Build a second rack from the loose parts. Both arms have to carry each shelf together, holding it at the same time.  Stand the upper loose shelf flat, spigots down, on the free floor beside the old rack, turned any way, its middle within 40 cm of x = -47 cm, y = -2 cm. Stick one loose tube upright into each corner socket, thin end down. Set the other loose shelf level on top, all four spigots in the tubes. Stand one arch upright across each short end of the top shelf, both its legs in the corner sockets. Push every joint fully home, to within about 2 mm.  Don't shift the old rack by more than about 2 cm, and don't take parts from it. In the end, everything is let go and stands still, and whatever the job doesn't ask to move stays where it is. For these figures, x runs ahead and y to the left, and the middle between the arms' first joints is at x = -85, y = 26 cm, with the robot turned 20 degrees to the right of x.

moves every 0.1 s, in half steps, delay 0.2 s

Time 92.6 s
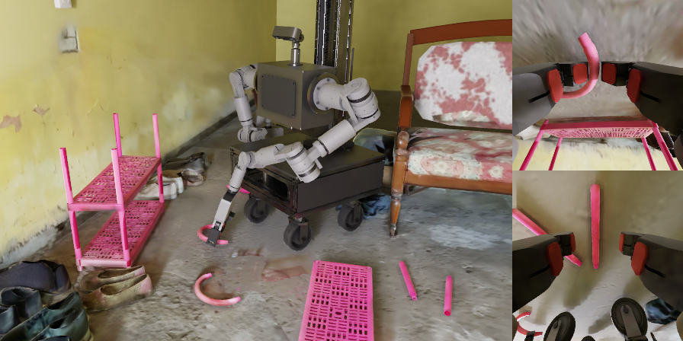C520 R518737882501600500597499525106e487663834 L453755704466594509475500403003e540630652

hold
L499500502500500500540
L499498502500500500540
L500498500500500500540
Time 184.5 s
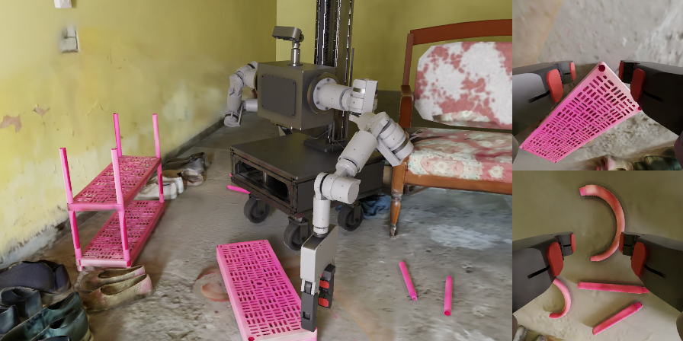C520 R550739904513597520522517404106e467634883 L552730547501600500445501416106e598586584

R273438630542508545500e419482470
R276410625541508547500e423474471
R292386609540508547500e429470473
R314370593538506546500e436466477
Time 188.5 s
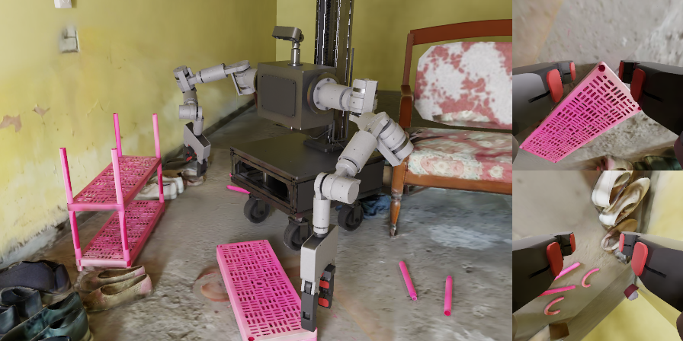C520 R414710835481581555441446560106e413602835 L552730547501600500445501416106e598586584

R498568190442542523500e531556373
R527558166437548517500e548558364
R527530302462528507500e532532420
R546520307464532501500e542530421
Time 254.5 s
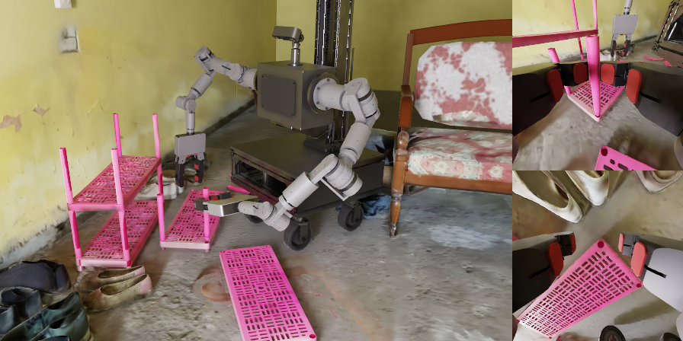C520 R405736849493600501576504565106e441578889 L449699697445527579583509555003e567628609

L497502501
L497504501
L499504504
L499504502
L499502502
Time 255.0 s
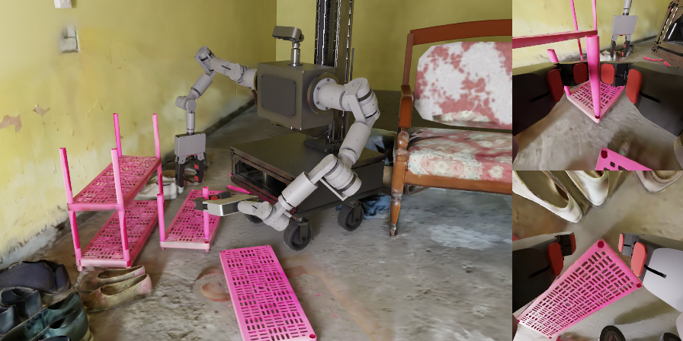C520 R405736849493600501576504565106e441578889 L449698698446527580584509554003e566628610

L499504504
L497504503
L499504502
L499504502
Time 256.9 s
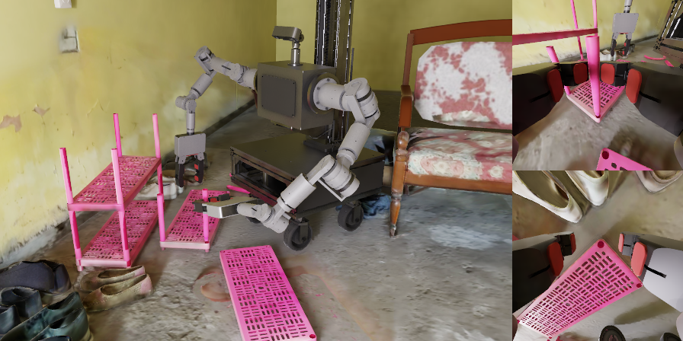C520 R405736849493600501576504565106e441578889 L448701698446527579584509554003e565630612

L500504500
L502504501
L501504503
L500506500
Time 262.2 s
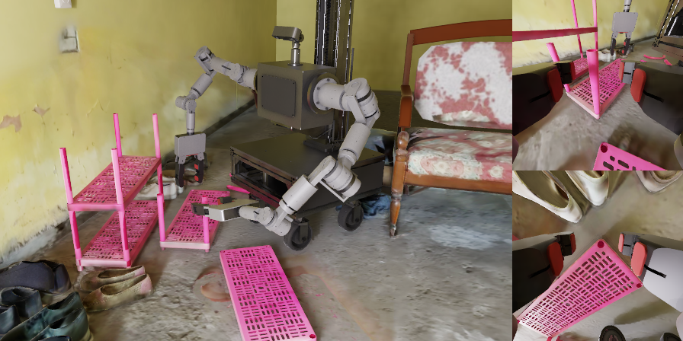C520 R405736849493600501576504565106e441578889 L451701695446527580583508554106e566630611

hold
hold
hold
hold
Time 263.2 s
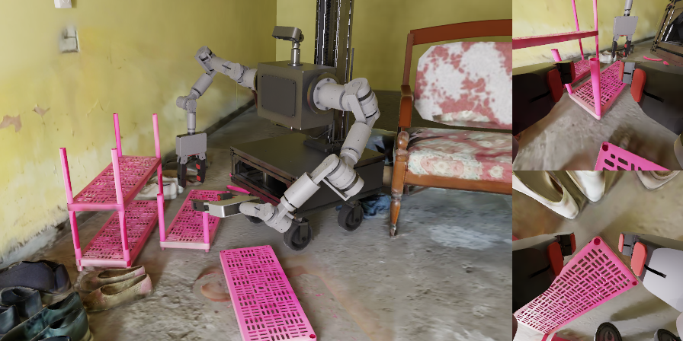C520 R409737850496600501574502568106e442578890 L451698694445526579583509554106e568628608

R560502530498492487500e518486510
R565502532496492486500e522486511
R571502534494492487500e525484514
R571502534494492487500e529486516
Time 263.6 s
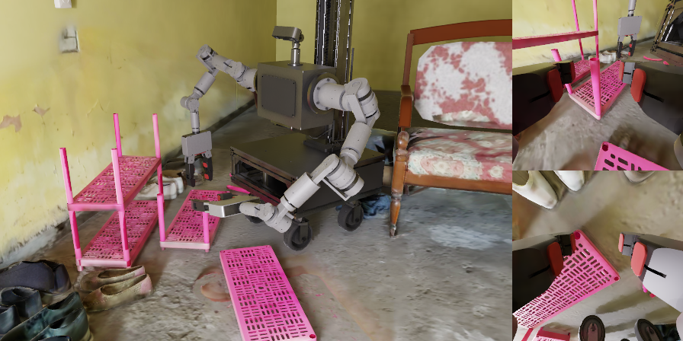C520 R422737857505600500570496572106e445575892 L451698694445526579583509554106e568628608

R573502534493492489500e529488516
R570502531492492491500e530490516
R572504532492494491500e530492516
R566506530492494491500e529496516
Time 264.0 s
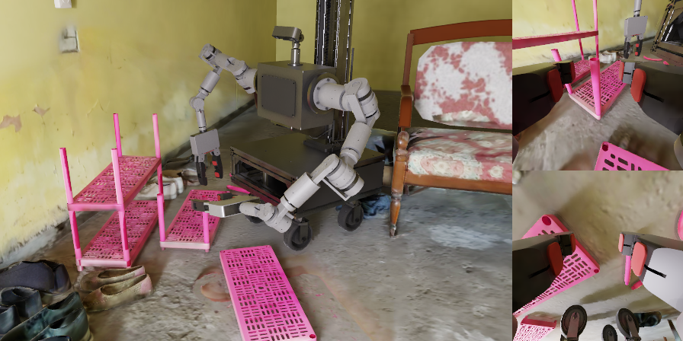C520 R438738865515599496564494577106e451572895 L451698694445526579583509554106e568628608

R564506529492494493500e529498514
R561506526491492495500e529498514
R557508525491494495500e527500513
R551510523492494498500e525502512
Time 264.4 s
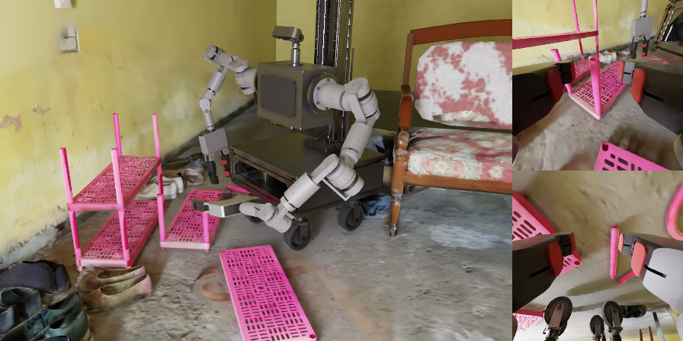C520 R452739871521597491559495580106e457571898 L451698694445526579583509554106e568628608

R545510523494494498500e523502512
R541508522494494498500e522504511
R532508517494496500500e518504508
R527508513496496501500e515504507
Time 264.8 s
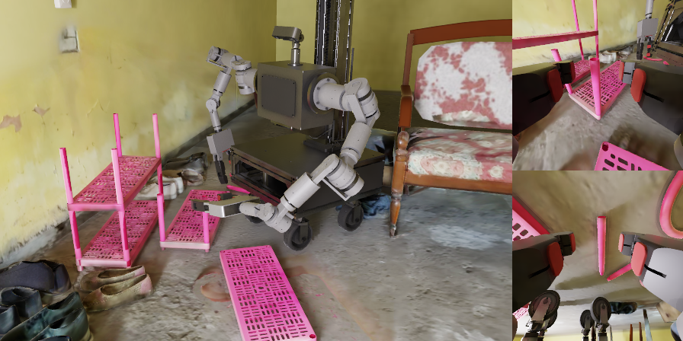C520 R463741877524596487555497584106e462571900 L451698694445526579583509554106e568628608

R518506510e509504505
R509504505e504502501
R504502501e502502501
hold
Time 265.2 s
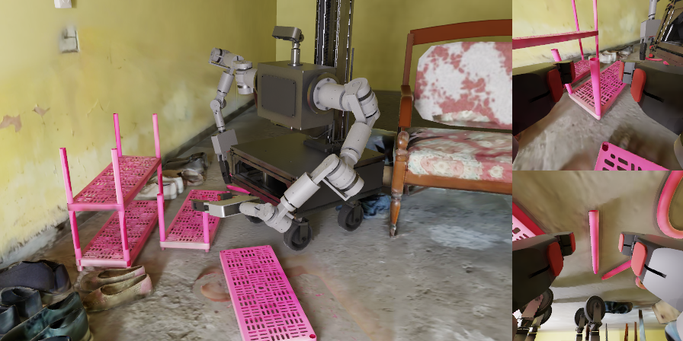C520 R469742879524596485553499585106e465571902 L451698694445526579583509554106e568628608

hold
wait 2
R500502500e500504500
R503506497e505510504
R506514494e510520508
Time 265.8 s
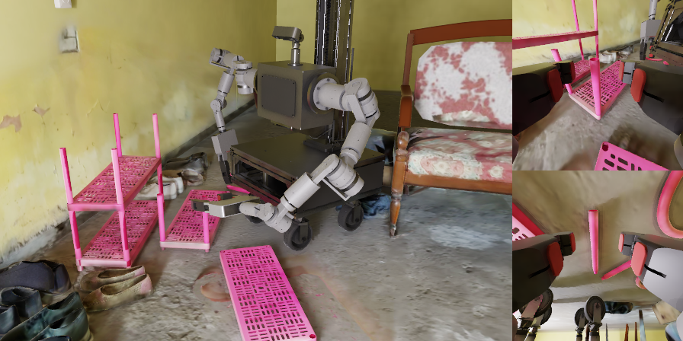C520 R469742879524596485553500585106e465572902 L451698694445526579583509554106e568628608

R505522491e513528511
R504526489498500499500e513536511
R500530487e513540511
R497530489500498500500e510540508
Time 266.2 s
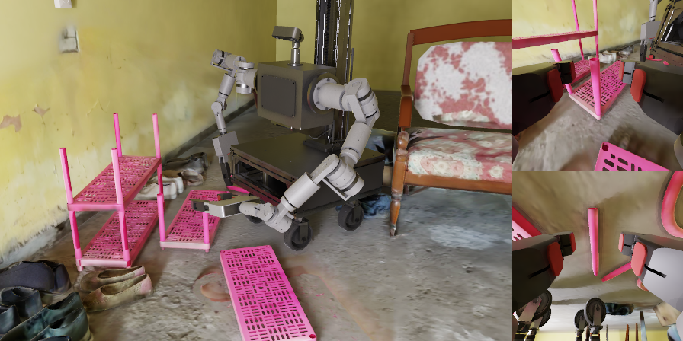C520 R470746878524596485553500585106e468576903 L451698694445526579583509554106e568628608

R492528491e507536504
R492524493e503528503
R493516496e501518503
R494506498e502506501
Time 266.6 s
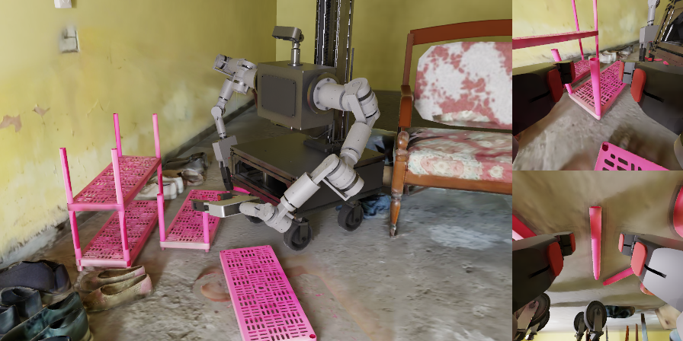C520 R470752876525596485553500585106e470583905 L451698694445526579583509554106e568628608

hold
hold
hold
hold
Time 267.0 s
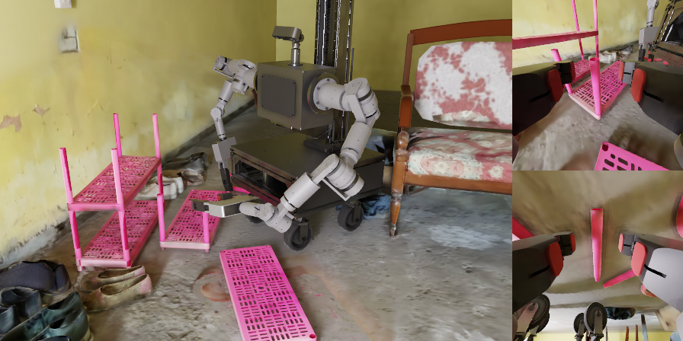C520 R469753876525596485552500585106e470585905 L451698694445526579583509554106e568628608

R500502500
R502504501
R500504500
hold
R500504500
R500504500
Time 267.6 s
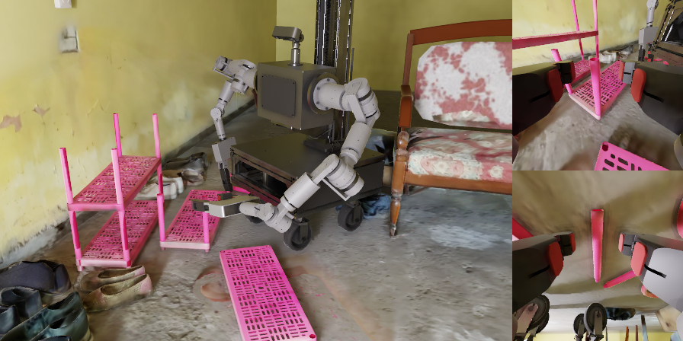C520 R469753876524596485552500585106e470586905 L451698694445526579583509554106e568628608

R500504500
R500504500
hold
R501504498
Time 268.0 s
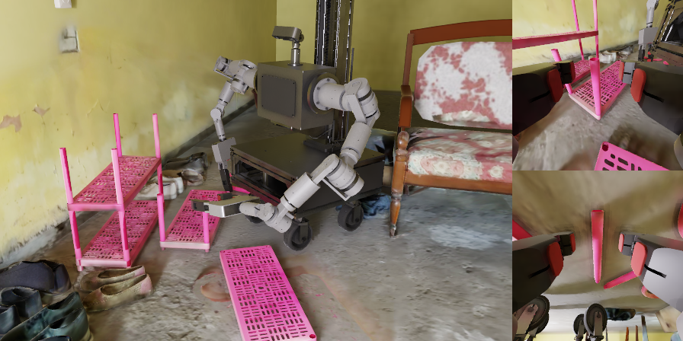C520 R469754876524596485552500585106e471587905 L451698694445526579583509554106e568628608

R500504500
R498504499
R500504500
R500500500
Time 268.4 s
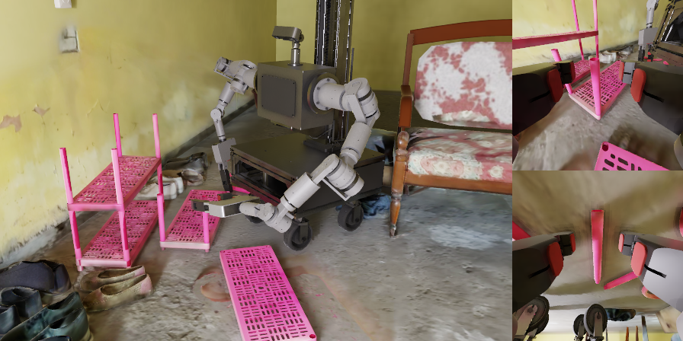C520 R469755876524596485552500585106e472588905 L451698694445526579583509554106e568628608

R500500500
R500500500
R498496499
hold
R502500501500500500479
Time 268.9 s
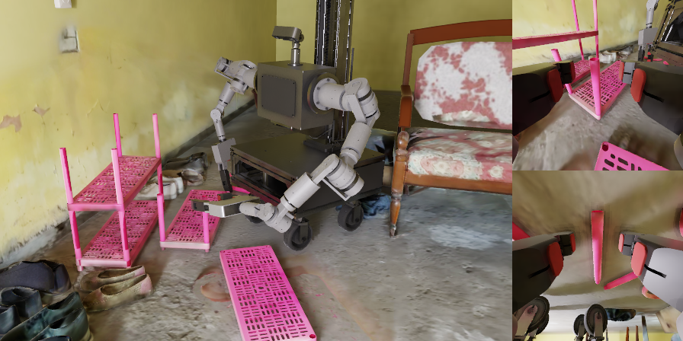C520 R469755877524596486553499585106e472588905 L451698694445526579583509554106e568628608

R500500500500498500479
R500502500500498500487
R500504500500500500474
R500506500500500500488
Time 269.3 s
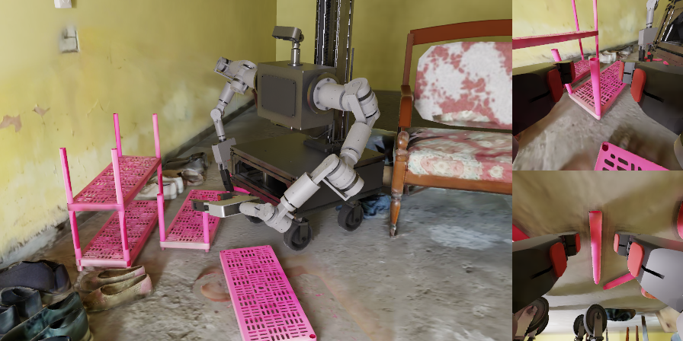C520 R469755877524596486552499585069e472588905 L451698694445526579583509554106e568628608

R500506500500500500476
R500506500500500500480
R498504499500500500487
R500504500500500500491
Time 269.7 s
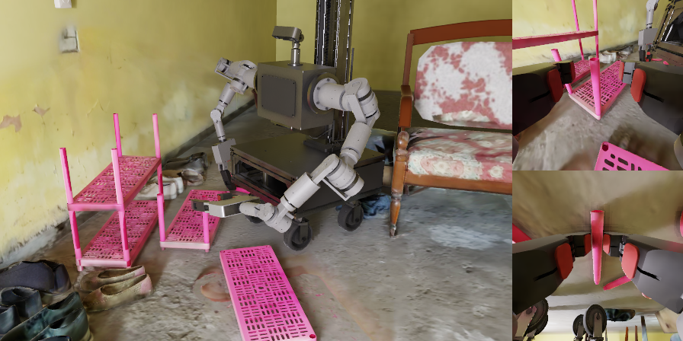C520 R469756876525596486552499585031e472589905 L451698694445526579583509554106e568628608

R500506500500500500495
R500506500500500500496
R500504500
R500482500
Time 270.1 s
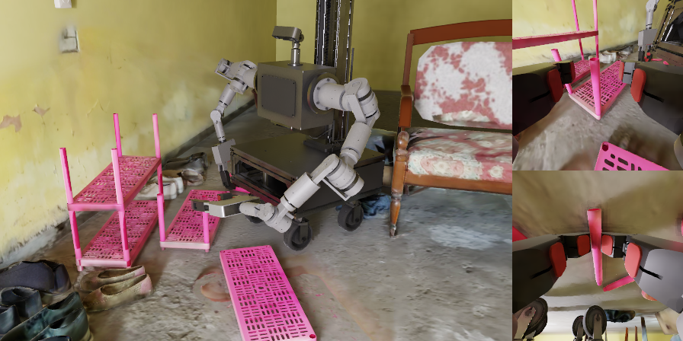C520 R469757877524596486552499586003e472590905 L451698694445526579583509554106e568628608

R500462500
R499426502
R500398500
R505436504
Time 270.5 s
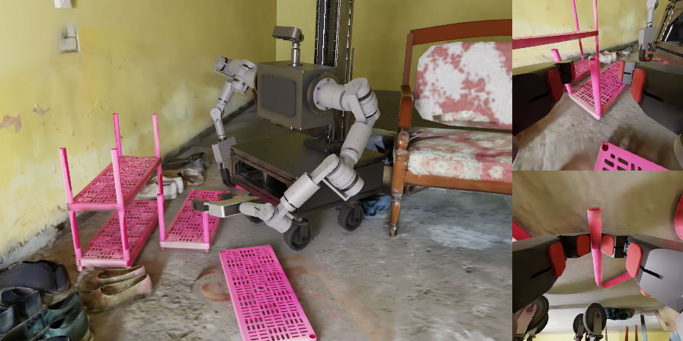C520 R469751877524596486552500585003e468584904 L451698694445526579583509554106e568628608

R496464530508504501498e422442456
R489488534508504502498e471476480
R488500511
hold
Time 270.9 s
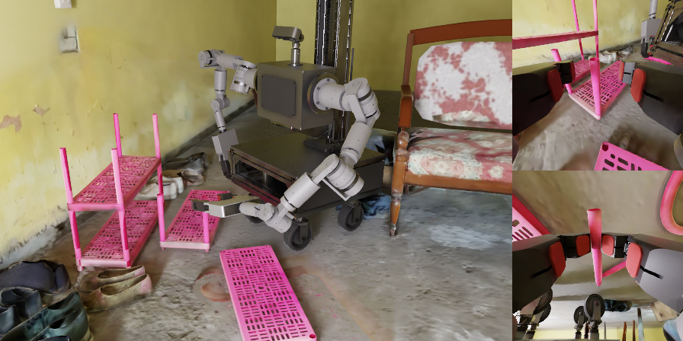C520 R469741877525596486552499586003e449567895 L451698694445526579583509554106e568628608

hold
hold
hold
R504502508502498501498e496500499
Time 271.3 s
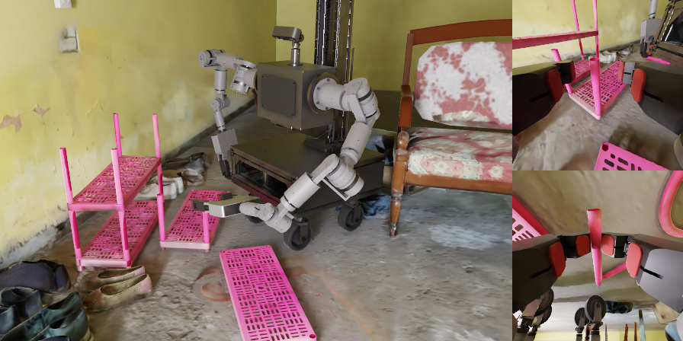C520 R468741877524596486552500585003e449566895 L451698694445526579583509554106e568628608

R515506526506494500498e496500499
R528508551510488501498e498502499
R538510576514480502498e500500500
R542510591518474504498e500502500
R546506599518470504498e502502501
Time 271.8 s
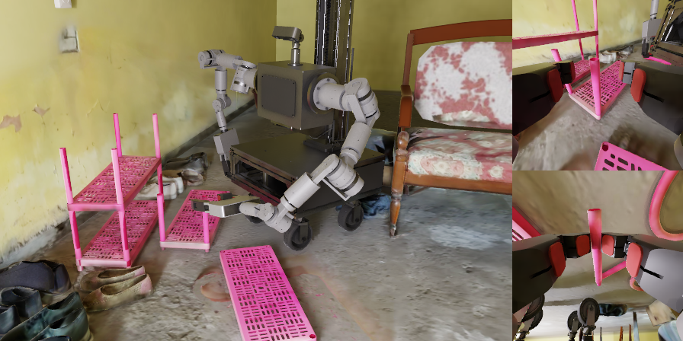C520 R472742884524597492547496588003e448566895 L451698694445526579583509554106e568628608

R540498597515466507498e502500501
R536492590512462508498e502498501
R531486573510462509498e502498501
R526480549503460509498e501498498
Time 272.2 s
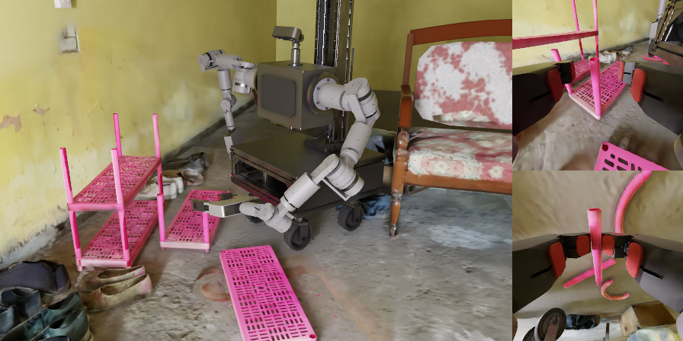C520 R480743904519598508525487596003e449567895 L451698694445526579583509554106e568628608

R522474522496458511498e501496498
R520470492492458512498e503494499
R524462466486462510498e503492497
R525456443480468510498e501490496
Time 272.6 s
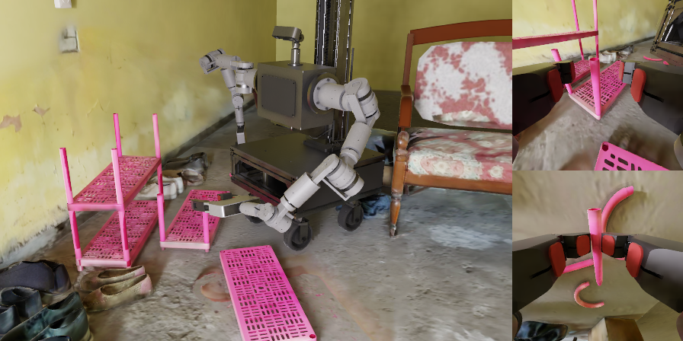C520 R485738912508599513498487599003e449566895 L451698694445526579583509554106e568628608

R526452420476470509498e501488496
R530446407475474506498e502486494
R532440403475480506498e502486494
R532440403475484505498e506484496
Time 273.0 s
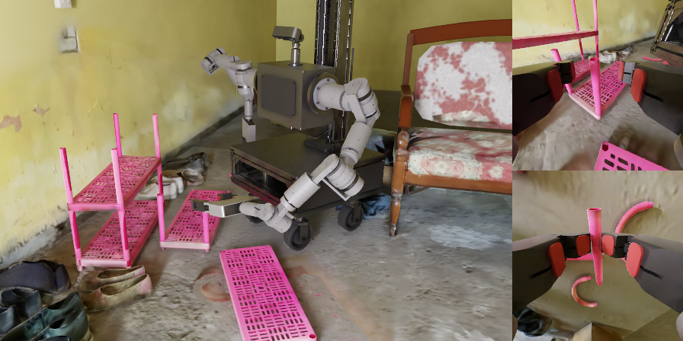C520 R490729899499600499475501597003e449564895 L451698694445526579583509554106e568628608

R530442413476488503498e504484495
R525448428480492502498e501490496
R518460445485494501498e499492497
R509476467491498501498e499496497
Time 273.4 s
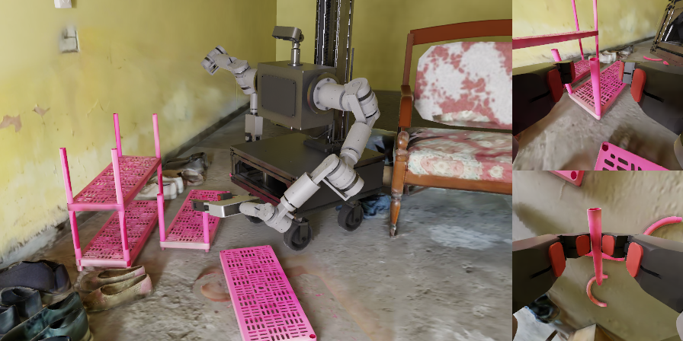C520 R496717879497598481464516592003e450561894 L451698694445526579583509554106e568628608

R504490487e500498500
hold
hold
hold
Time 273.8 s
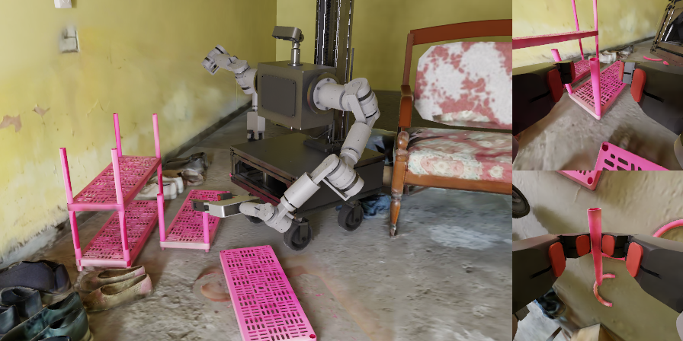C520 R498713874497597476463521590003e450561894 L451698694445526579583509554106e568628608

hold
R488500498499498504498e502500501
R452502493495496515498e518496508
R406502484489494528498e542490518
R368494478484492541498e565488526
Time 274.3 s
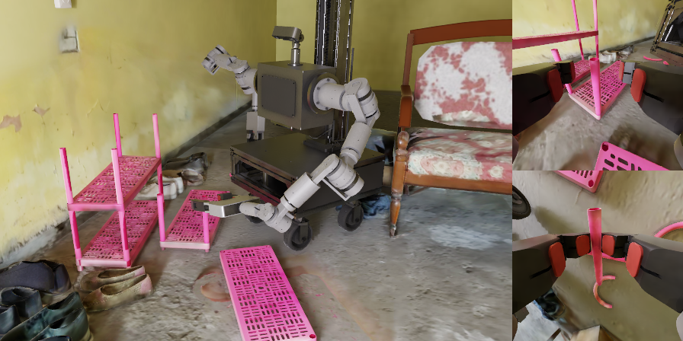C520 R496713873495597475462521590003e451560894 L451698694445526579583509554106e568628608

R347478471481492551498e588492533
R345460466477490558498e606502535
R361444467476488560498e622518533
R387434465479486558498e630534528
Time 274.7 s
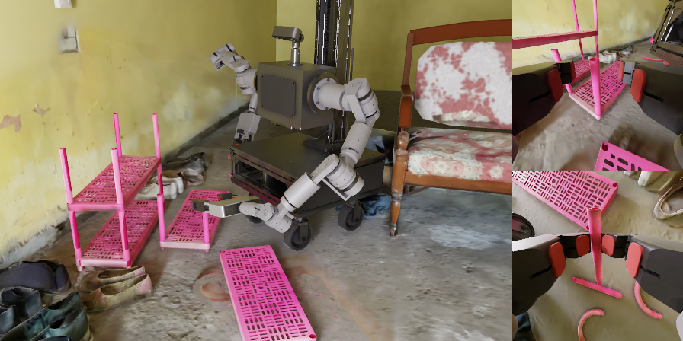C520 R468710868467587463450518585003e466559899 L451698694445526579583509554106e568628608

R423434466480488555498e633550518
R458442467480490548498e634570510
R492456461480490542498e626586499
R519476456483492534498e614596487
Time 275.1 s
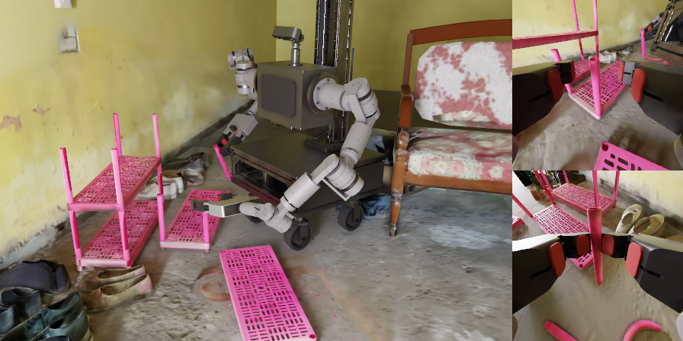C520 R447698862441561447438507578003e492567904 L451698694445526579583509554106e568628608

R536492447483494526498e600600476
R546506443482496517498e584598468
R549514440482496511498e566592465
R546516443485496508498e549578466
